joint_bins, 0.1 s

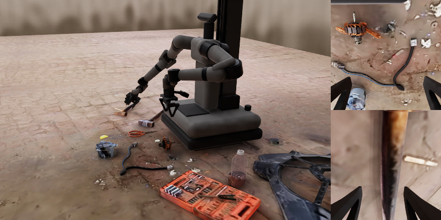R joints -7 64 -28 -63 -5 18 -21, 319 -624 53, 24 -38 -90, 69 -58 43, 52. L joints -15 79 -22 -141 -31 -47 -81, 297 182 278, -2 1 -100, -1 100 1, 89. Camera 868 1701 882, -32 -88 -34, -94 34 0

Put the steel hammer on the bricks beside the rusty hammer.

126 145 115 103 145 139 132 152 128 128 128 128 128 128 128 252
